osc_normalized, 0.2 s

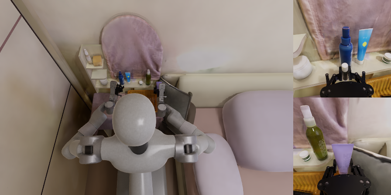R 551 -146 61, 96 2 -26, 2 -100 0, 34. L 575 179 57, 96 -15 -26, -15 -99 1, 15. Camera -162 -22 1141, 50 -2 -87, -1 -100 2

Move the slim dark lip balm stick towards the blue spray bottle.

[0.000, 0.000, 0.000, 0.000, 0.000, 0.000, 0.45, 0.037, 0.153, -0.003, 0.006, 0.002, -0.052, 1.00]
